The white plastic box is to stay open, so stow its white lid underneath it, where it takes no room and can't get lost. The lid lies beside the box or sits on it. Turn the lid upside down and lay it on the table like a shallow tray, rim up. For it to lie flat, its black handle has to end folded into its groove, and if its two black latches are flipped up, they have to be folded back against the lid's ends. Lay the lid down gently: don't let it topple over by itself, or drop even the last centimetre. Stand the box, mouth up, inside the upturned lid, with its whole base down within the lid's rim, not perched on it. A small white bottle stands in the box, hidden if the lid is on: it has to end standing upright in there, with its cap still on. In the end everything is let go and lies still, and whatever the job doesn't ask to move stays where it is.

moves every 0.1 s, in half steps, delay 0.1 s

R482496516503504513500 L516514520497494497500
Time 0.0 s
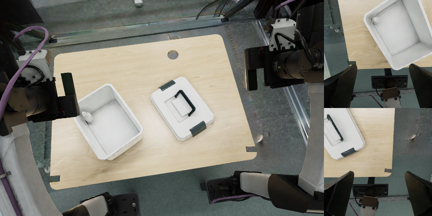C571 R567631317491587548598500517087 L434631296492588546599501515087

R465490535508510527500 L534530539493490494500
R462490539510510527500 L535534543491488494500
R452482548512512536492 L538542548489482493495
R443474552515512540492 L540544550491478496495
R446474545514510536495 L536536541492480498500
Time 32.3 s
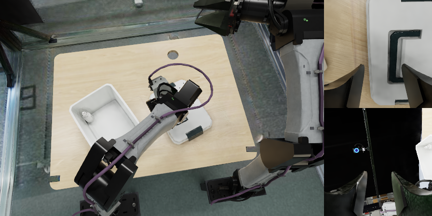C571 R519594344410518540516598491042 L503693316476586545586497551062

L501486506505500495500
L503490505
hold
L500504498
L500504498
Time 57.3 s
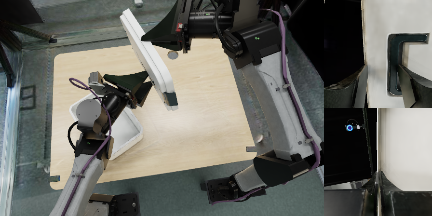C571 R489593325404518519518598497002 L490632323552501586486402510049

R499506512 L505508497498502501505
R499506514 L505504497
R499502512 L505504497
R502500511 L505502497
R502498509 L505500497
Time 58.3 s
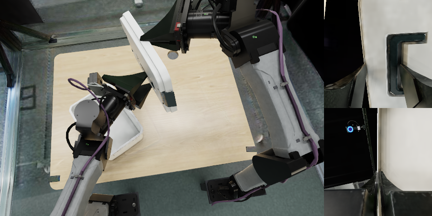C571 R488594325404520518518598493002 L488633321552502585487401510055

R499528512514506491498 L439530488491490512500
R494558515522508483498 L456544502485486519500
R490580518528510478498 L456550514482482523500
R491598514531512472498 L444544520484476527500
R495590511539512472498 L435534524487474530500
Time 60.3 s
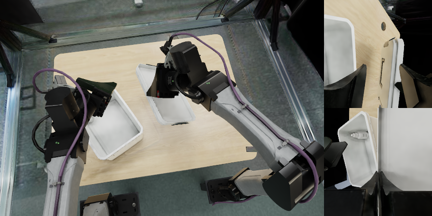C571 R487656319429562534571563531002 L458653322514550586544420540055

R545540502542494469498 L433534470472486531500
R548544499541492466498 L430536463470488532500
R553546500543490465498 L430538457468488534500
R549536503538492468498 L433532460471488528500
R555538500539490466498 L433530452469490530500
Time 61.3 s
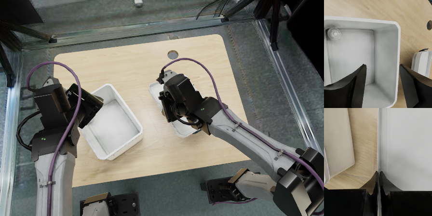C571 R500680310449576540580525554002 L444660311493572569568453556055

R561536504535490465498 L443522436464496524500
R562542506535488463498 L443522425461498526500
R558534507532490468498 L448518433464496522500
R546540513528494476498 L448514424461498526500
R532542522526498485498 L446512416455502527500
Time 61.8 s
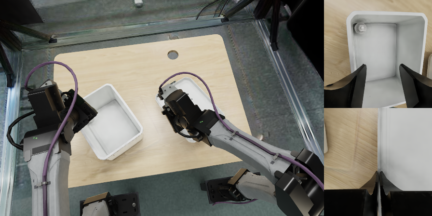C571 R508692306460581543578506562002 L438662303485581557576473559055

R523542524523498491498 L453510428462498522500
R519540523521500490498 L462510444472494514500
R519534523519500490498 L473512457480492508500
R520530521517500490498 L475510466485490505500
R523528518513500489498 L476506472489490504500
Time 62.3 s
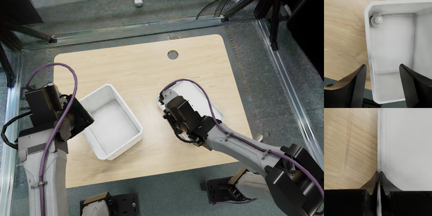C571 R509699307460578547577502563002 L434663296480586547581487558055

R524532512511500488498 L477506474489488504500
R523536507509500490498 L482504479491490504500
R524538503507500489498 L491502488493494503500
R522540501504500491498 L494500492
R523544497502500490498 L497500497
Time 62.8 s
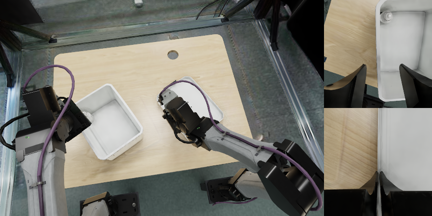C571 R509701309460577551577498563002 L431664293476588542579492561055

R524538493502500490518
R529538490500500490518
R532538485497500487515
R537538484495500485500
R537538482493500484500
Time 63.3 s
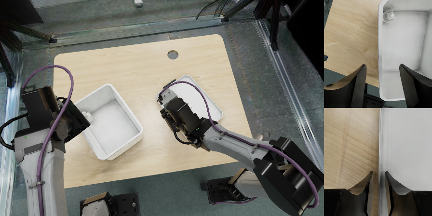C571 R507702311458574553578499563019 L431664293476588541578493562055

R537538482493500484500
R537538482493500484500
R537514482493500484500
R537492482493500484500
R537462482493500484500
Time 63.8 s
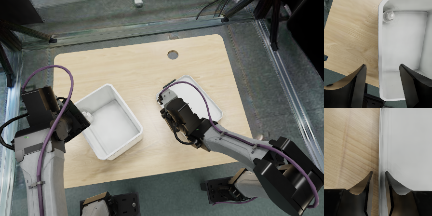C571 R507702311458573553578499563019 L431664293476588541578493562055

R537432484493500484500
R526404494498500489500
R521422499502500492500
R530428495501498496500
R540432489499496498500
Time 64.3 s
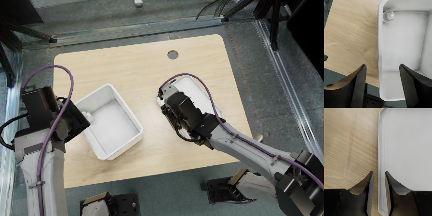C571 R508690310459575552577498563019 L431664293476588541578493562055

R539412491501496502500
R530418497505496505500
R531418491504494507500
R537422482504492507500
R542410479506490510500
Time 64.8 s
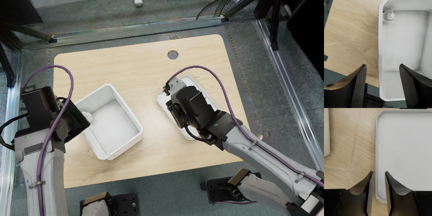C571 R512678309455573552577502564019 L431664293476588541578493562055

R533420483506492508500
R534420477508490508500
R538426470506490508500
R545416463508490510500
R536426469508490508500
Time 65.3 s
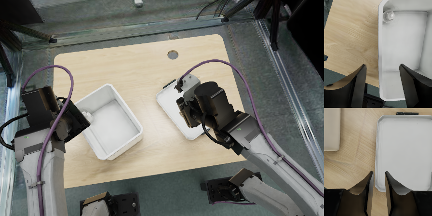C571 R517664306448567553575506566019 L431664293476588541578493562055

R535428463510490509500
R537434455509488506500
R545424447512490509500
R537432457513490507500
R536436451513490507500
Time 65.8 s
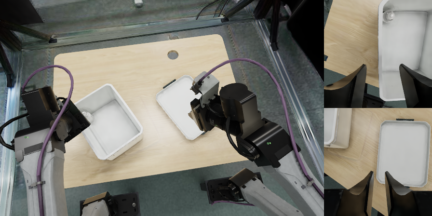C571 R522651301441559555572509569019 L431664293476588541578492562055

R536444443511488507500
R542438434513488507500
R533446444513490507500
R531448435515490506500
R533456430513488505500
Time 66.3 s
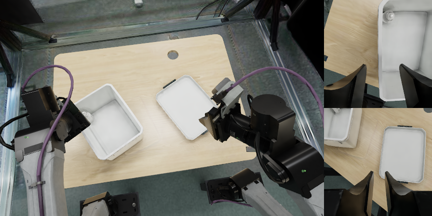C571 R527639292434549557569509572019 L431664293476588541578492562055

R536454424515490506500
R531460435514492503500
R523468436514490503500
R521478443510492500500
R521484445510492500500
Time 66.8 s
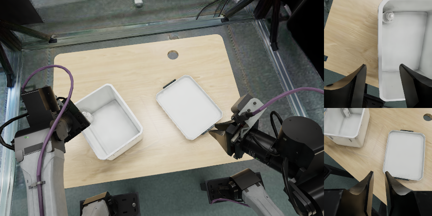C571 R532632282429542557565507575019 L431664293476588542578492562055

R520480449512494501500
R519482455512494501500
R515484460510494500500
R514486464510496500500
R510488463510494500500
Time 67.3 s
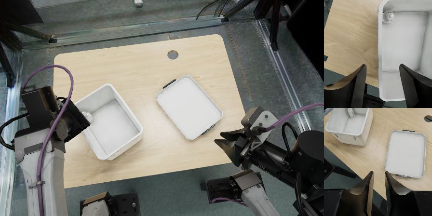C571 R534629276428539558564506576019 L431664293476588542578492562055

R509488461511494498500
R510486463513494499500
R511488472511496498500
R510490476511498498500
R509492479509498498500
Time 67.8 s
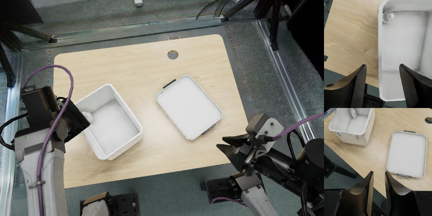C571 R535628273427537557563505577019 L431664293476588542578492562055

R508492481509498498500
R508492481509498498500
R508492481509498498500
R507494485509498498500
R504498491
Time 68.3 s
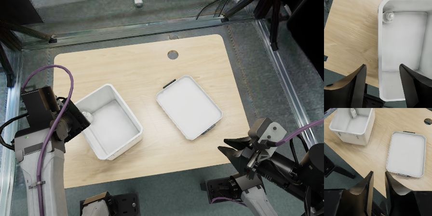C571 R535627271427535558563503578019 L431664293476588542578492562055

hold
hold
hold
hold
L501522502
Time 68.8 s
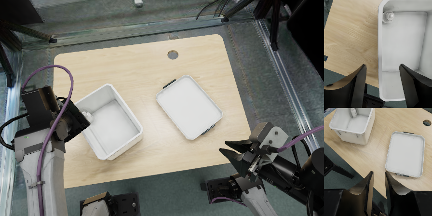C571 R536627271426535558562501578019 L431664293476588542578492562055

L501544504502498499500
L501564502
L502574499
L502564500
L499558504
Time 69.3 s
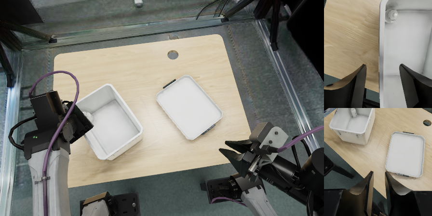C571 R536627271426535558562501578019 L431673293476588540577492563055

L499552504
L500546502
L500530502504498501460
L500518500502498500460
L500510498502498500461
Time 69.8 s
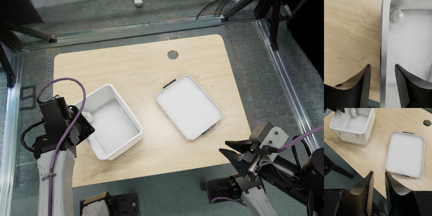C571 R536627271426535558562501578019 L431680294475587542577491563028

L501512494498500500484
L502512492498500500492
L502512492498500500492
L504512493498500500492
L504502493
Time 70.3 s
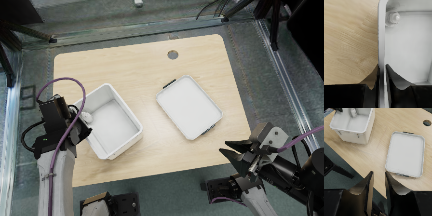C571 R536627271426535558562501578019 L431680294475587543577491563009

L502490492
L502462492
L502432492
L511404496
L517384508
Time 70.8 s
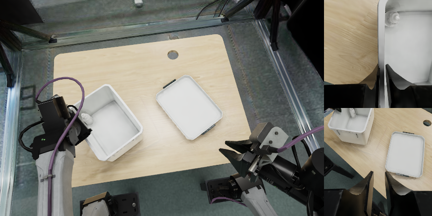C571 R536627271426535558562501578019 L431677293476588541577492563009

L544408514
L568438516
L573466511
L573476513496492499492
L567474520502488500492
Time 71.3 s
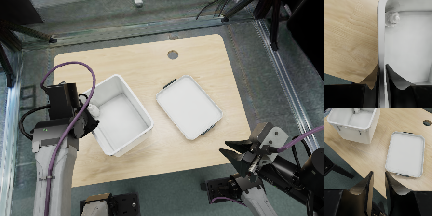C571 R536627271426535558562501578019 L442666297478588542580492559009

L567470528506488501492
L571470531508488502492
L570470533508488502492
L569470532508488502492
L570470533508486502492
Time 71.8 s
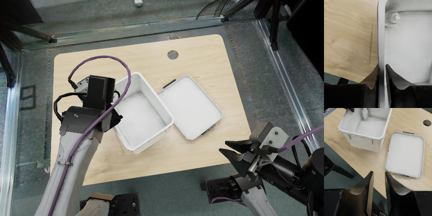C571 R536627271426535558562501578019 L459666301478589540581493559009

L570470535508486502492
L570470533508488502492
L570472533508488502492
L570472533508488502492
L569472530507488504492
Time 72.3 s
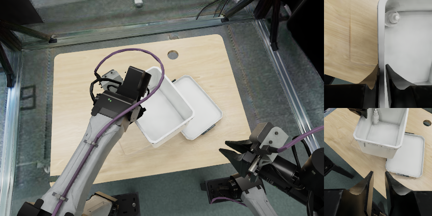C571 R536627271426535558562501578019 L476666306478589540580493559009

L571474531507490504492
L571474531507490504492
L567474530507490504492
L567474530507490504492
L564474527507492504492
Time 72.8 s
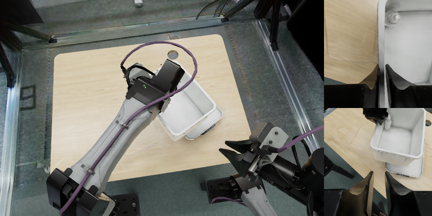C571 R536627271426535558562501578019 L493666312478589540580493560009

L556476523507492504492
L541476518507492506492
L528482513505492505492
L518486512504494507492
L514490511504494507492
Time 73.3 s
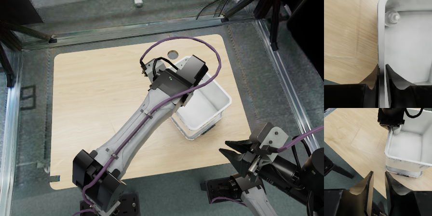C571 R536627271426535558562501578019 L505666316478589540579492561009

L512490511507496506492
L510488509507496506492
L504488509507496506492
L500490510507496504492
L498494510507496504492
